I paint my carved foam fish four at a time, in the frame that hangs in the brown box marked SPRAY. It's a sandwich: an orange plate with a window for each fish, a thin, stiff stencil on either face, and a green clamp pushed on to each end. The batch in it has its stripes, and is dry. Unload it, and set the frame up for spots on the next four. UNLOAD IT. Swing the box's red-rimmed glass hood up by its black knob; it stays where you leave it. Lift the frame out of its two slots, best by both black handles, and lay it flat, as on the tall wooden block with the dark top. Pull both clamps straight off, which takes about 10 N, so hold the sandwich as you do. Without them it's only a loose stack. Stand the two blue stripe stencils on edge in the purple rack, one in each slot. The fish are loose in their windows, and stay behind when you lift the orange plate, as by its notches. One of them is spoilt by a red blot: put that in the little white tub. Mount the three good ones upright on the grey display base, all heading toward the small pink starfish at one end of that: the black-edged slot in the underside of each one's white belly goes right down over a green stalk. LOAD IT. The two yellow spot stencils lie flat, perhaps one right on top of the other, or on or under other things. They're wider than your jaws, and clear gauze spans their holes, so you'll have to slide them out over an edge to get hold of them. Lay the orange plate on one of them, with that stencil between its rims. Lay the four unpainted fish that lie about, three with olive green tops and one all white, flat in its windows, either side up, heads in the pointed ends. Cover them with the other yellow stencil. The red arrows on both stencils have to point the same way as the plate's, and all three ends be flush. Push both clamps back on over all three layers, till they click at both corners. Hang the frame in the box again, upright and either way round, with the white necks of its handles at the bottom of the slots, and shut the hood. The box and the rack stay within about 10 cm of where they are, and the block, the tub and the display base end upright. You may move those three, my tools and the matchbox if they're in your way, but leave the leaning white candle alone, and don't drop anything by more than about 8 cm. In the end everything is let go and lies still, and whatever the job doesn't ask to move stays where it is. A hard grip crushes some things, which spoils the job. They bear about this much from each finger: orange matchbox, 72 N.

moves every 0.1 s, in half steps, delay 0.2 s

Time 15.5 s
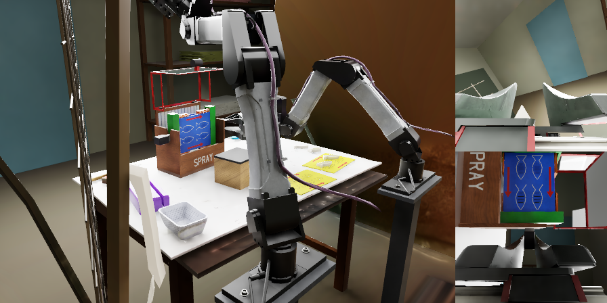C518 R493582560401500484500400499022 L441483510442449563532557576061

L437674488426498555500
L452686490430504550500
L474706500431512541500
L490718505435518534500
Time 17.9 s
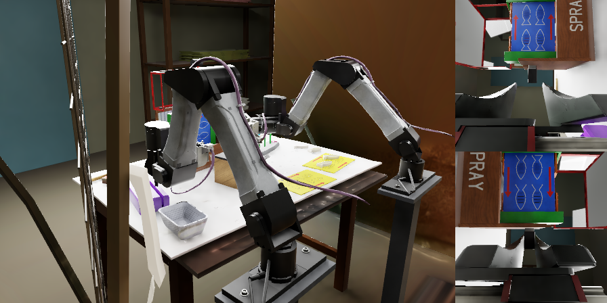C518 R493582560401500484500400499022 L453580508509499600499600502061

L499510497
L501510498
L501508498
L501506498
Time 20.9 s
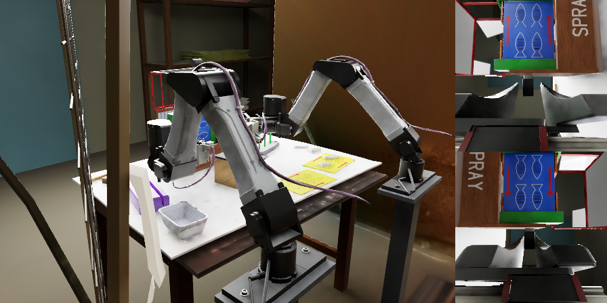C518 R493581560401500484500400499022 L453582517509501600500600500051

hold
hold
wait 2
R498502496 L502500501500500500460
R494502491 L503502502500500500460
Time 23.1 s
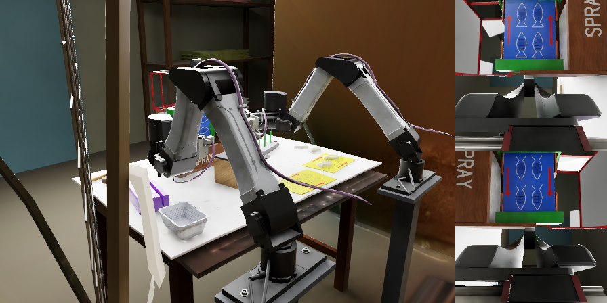C518 R493577560401499484502400497022 L453577517508499600499600501022

R499430494511500512490 L504424500514500516490
R499430494511500512490 L504426500514500516490
R499430494510498514490 L504426500514500516490
R499432494510498514490 L504426500514500516490
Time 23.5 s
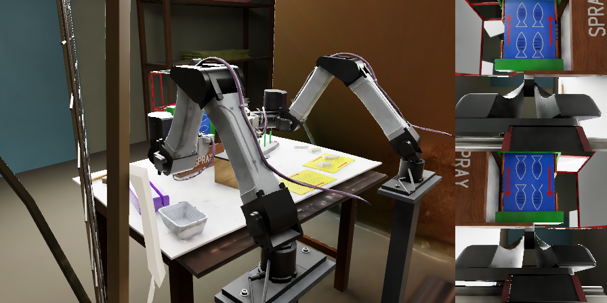C518 R493576560401499484502400497022 L453576517508499600499600501022

R499438494510498511490 L504434500512500515490
R500462496507500507490 L506456499508500510490
R500494496 L506488499
R501516498 L504512500
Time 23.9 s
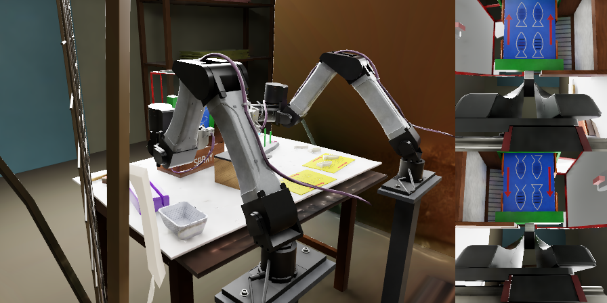C518 R493565560402493484509401491022 L453565517508492599491599508022

R500522500 L503516499
R500522500 L503516499
R500520500 L503516499
R500520500 L503516499
R500520500 L503514499
R500520500 L503514499
R500520500 L501514498
R500518500 L501514498
R500518500 L501514498
R500518500 L501514498
R500518500 L500512500
R500514500 L500510500
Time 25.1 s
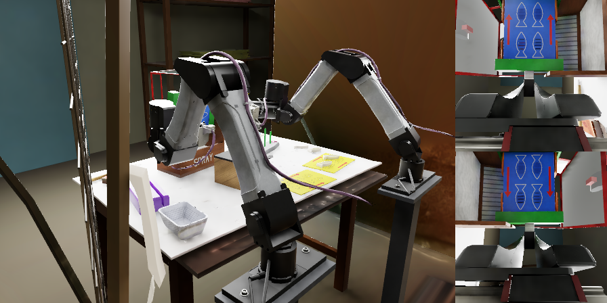C518 R493565560402493484509401491022 L454565517508492599491599508022

R500512500 L499508502
R500512500 L499506502
R500510500 L497504501
R501510498 L499504502
R501508498
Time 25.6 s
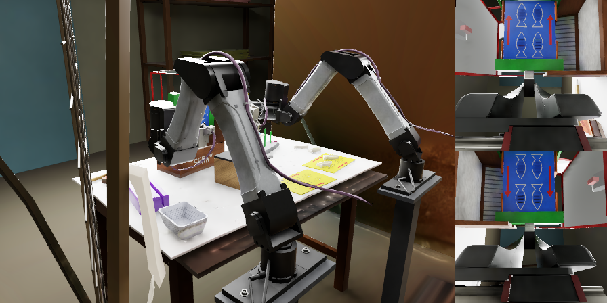C518 R493566560402493484509401491022 L454566517508493599492599508022

R500506500
hold
L500496500
L500496500
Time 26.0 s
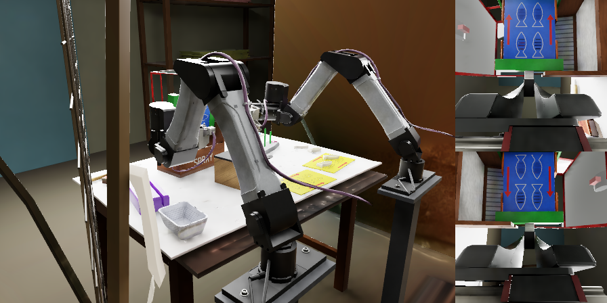C518 R493567560401494484508401492022 L454567517508493599492599507022

R498490489 L507488500500502500490
R494480480500498500490 L516478501498506499490
R503468466497496498490 L527466496497508498490
R510448452498494499490 L536446488498510499490
R525434433501492503490 L558434473502512501490
R536422418504490505490 L574424462505512503490
R542432413504490505490 L580432454505512503490
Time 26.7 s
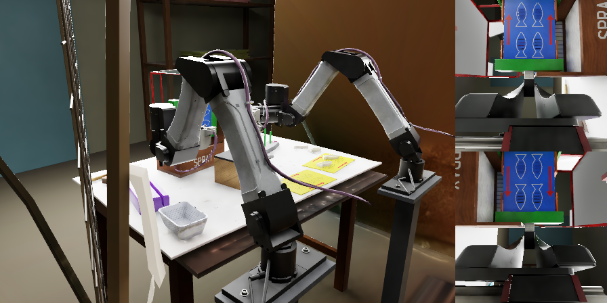C518 R495570558401499486501400499022 L456570515508501600499600499022

R544444414503490502490 L578446453503510502490
R545454415502490501490 L578456453503510499490
R546456418502490501490 L577458455503510499490
R535458427494490494490 L565458466495510492490
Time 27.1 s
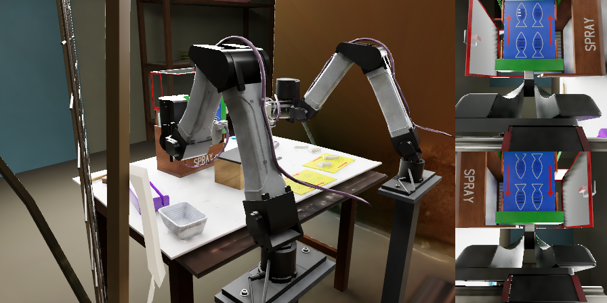C518 R503567551401501486499400501022 L464567508508502600501600498022

R523460439487490487490 L553458477490510486490
R517456444485488483490 L548456481486510481490
R516452446483488482490 L548454481485510479490
R516448446480488483490 L547452483485510479490
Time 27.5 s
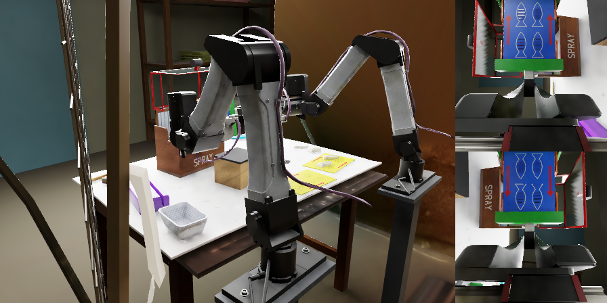C518 R510568544402513485486402513022 L471568501509514599514598485022

R512440448481488485490 L544442488488510478490
R507428452482488488490 L539432492491510480490
R505420456482488488490 L537422495492510478490
R505418456479488489490 L537420495494510477490
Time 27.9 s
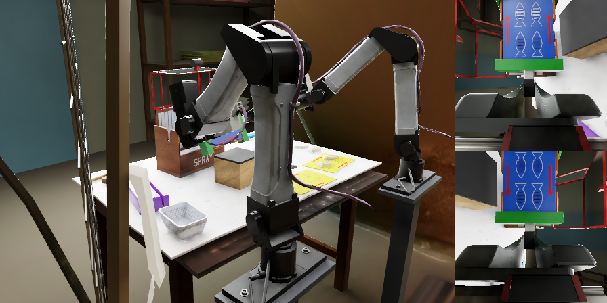C518 R515572540406529482467410528022 L476572497512530595530590468022

R505420456476488489490 L538418496493508474490
R504426457473490490490 L538422496494508472490
R505430458472490489490 L538426496493508470490
R507432459470490488490 L538430496493508467490
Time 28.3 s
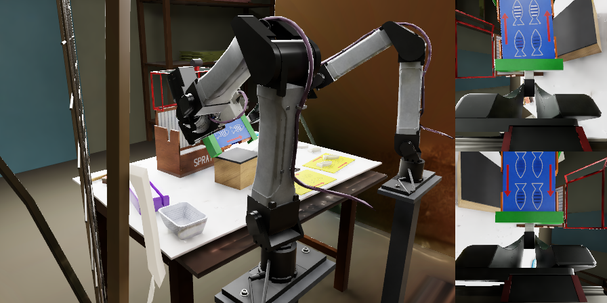C518 R519572536414545476450425542022 L480572492518546587546575452022

R507434459468492487490 L537432495494506465490
R506440461468492487490 L535438497492506464490
R506452461465492484490 L534446496489504462490
R505466463461494482490 L533458497488504459490
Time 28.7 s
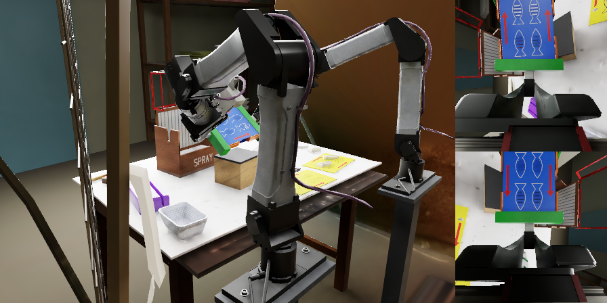C518 R524569533422554469438441552022 L484570489525555580557558442022

R505476463461494479490 L534472498485504457490
R507486467459496478490 L533482497484502454490
R507490471461498479490 L528484497485500457490
R508502472461500479490 L525498495485498457490
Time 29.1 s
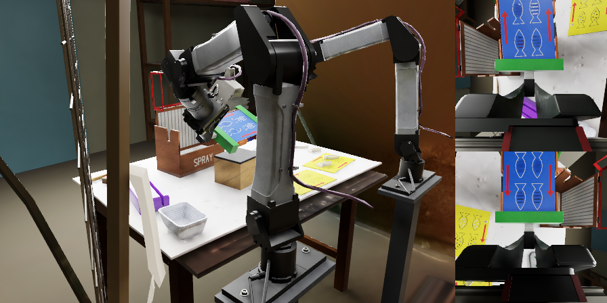C518 R527571529431562461430460559022 L488571485533562571565540435022

R507508474463500481490 L522506495487496458490
R501502477467500488490 L516500501492496464490
R498498482471502493490 L512496503498496470490
R496490483474502495490 L509490504500496474490
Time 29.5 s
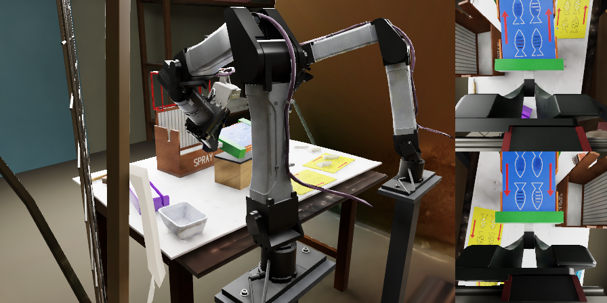C518 R531578526443567452425483564022 L492579482544566560570516431022

R498490484476504496490 L509490504500496474490
R497490486478504498490 L508490503501496477490
R497488486478504498490 L507488504502494478490
R499486487479504499490 L508484503501494479490
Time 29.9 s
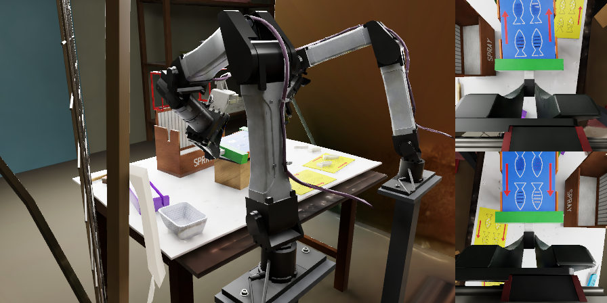C518 R531582526446567449425490565022 L492582481547567558571510431022

R499488487478504498490 L508486503501494477490
R500490486478504498490 L509490501501494477490
R500492486479504496490 L509492501501494477490
R499486487479504499490 L508486503502494478490
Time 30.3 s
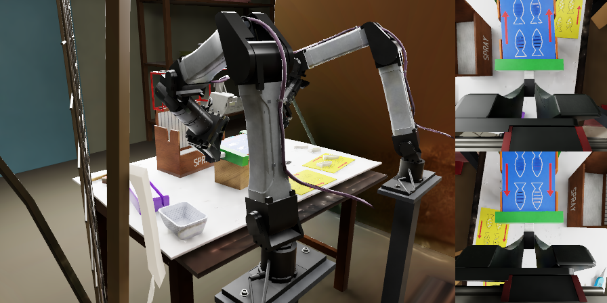C518 R532584525448567447425493565022 L493584481549567556572506431022

R499482487481504500490 L508484503501494479490
R497480486481504500490 L508480503503494481490
R496478488483504501490 L507478504505494482490
R496476488483504501490 L505478503505494482490
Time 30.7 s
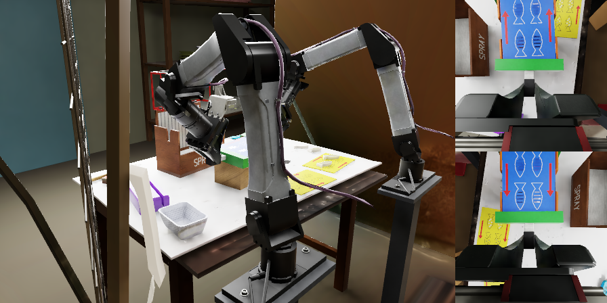C518 R532585525449567446425495565022 L493585481550567555572504430022

R496476488483504501490 L505476503505494482490
R494478491486504503490 L504478505505496484490
R494484494491502503490 L505480508505498489490
R496488500 L505484508504500493490
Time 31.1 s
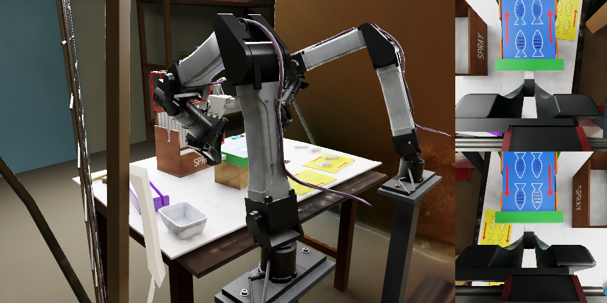C518 R532584524449565444425499567022 L493585480551565556573501432022

R496492500 L506488506505500496490
R497494498 L507492504
R498498496 L505494503
R498500496 L505496503
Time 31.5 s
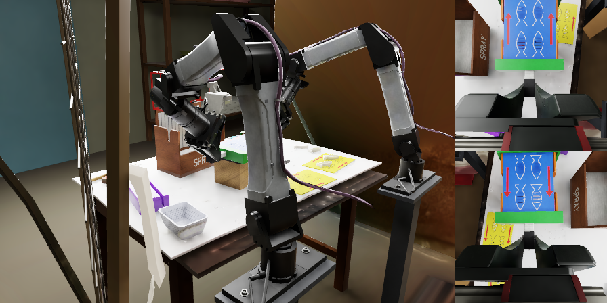C518 R532582524448563443426500567022 L493583481553563557574499433022

R498500496 L503496502
L503496502
R501504498 L503502499500500500490
R503506499 L503506495499500502490
R507514497499502502490 L505512492
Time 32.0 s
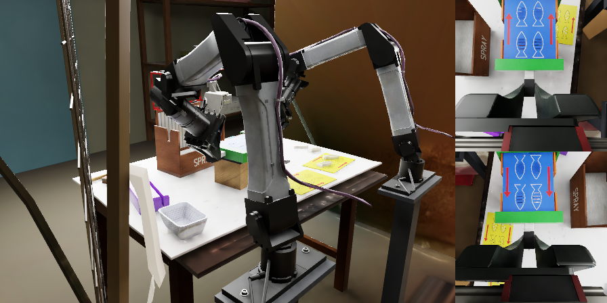C518 R532582524447563443426500568022 L493583481553562558574499433022

R510520492 L509518489497500505490
R515528488 L513524484493500503490
R519528486 L515526484492500502490
R516526489 L513526487493500503490
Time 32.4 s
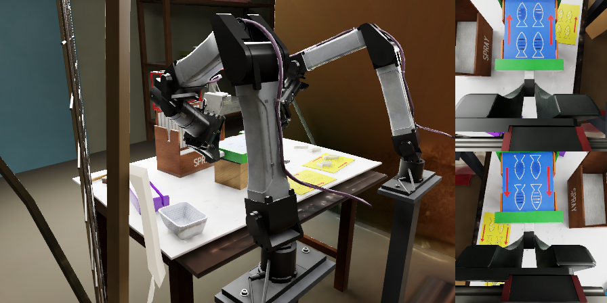C518 R532584525446562443427498568022 L493584481552562559574501433022

R515526491 L513528487493500503490
R515522491 L513524487493500503490
R515520491 L512524489492500502490
R515522491 L510524488492500502490
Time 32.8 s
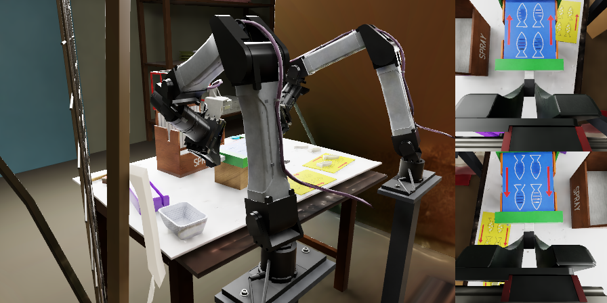C518 R532587524445561443427498568022 L493587481552562559574501433022

R514520490 L510522488492502502490
R515518491 L512520489492502502490
R515516491 L512518489492502502490
R515514491 L512518489492502502490
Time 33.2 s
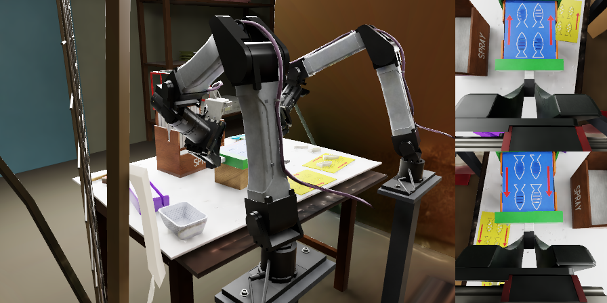C518 R532588524445561443427497568022 L493587481552562559574502433022

R514510493 L512514489493502503490
R513504491 L511508490493502503490
R512500493 L508506491494500501490
R512500493 L508506491
R512500493 L508506491
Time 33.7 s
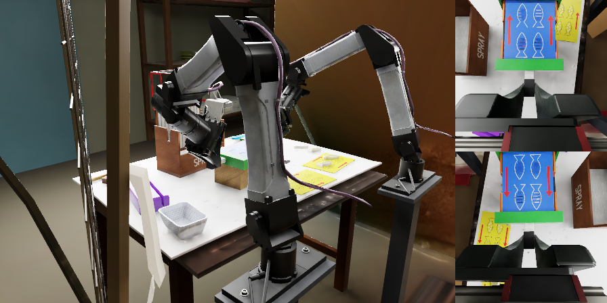C518 R532588524445561443427498568022 L493588481552562559574501433022

R512500493 L508506491
R512500493 L508506491
R512500493 L508506491
R509500494 L508506491
R508500495 L505504492
R508500495 L504502493
R505500496 L503502495
hold
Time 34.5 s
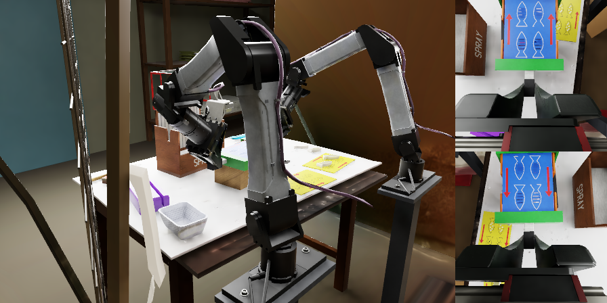C518 R533588524446561442427499568022 L494588480552563558574500433022

hold
hold
hold
R500500500500500500525
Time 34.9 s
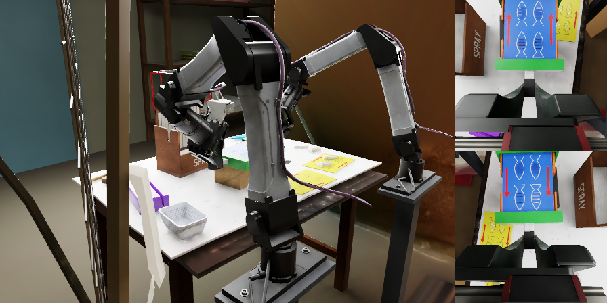C518 R533588523446562443427499568022 L494588480552563558574500433022

R500502500500500500525
R501502503502498504518 L496502500
R499506509505496503500 L496502500
R501508510505496503500 L496502500
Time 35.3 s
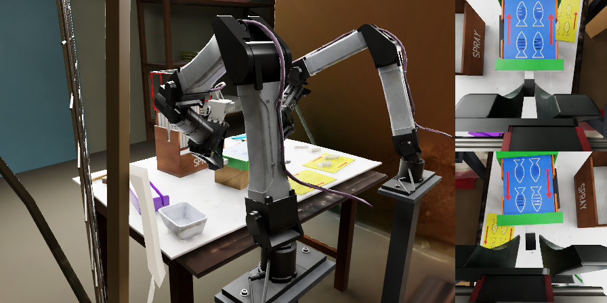C518 R533587522446561442428502569045 L495588480552563557575499433022

R499508509507496504500 L496502500
R505504515505498503500 L496502500
R510500518 L496502500
R519494526 L496502500
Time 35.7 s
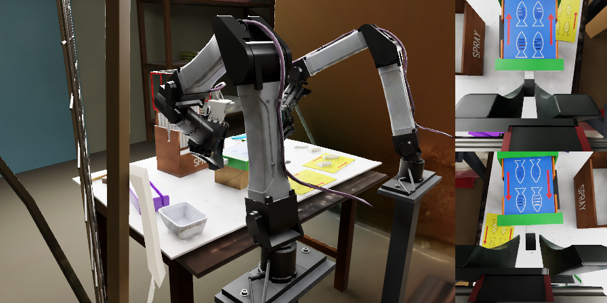C518 R533587522446561442427501568046 L495588480552563557575499433022

R525484535 L497502501
R526472548
R525460557506498509500
R525442521516514501500
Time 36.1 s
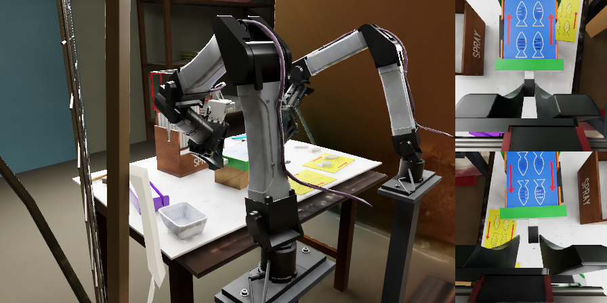C518 R539587525448562441427504568046 L495588480552563557574500433022

R525432480526528493500
R535420435525554483500
R541426410515576476500
R518462395499594468506
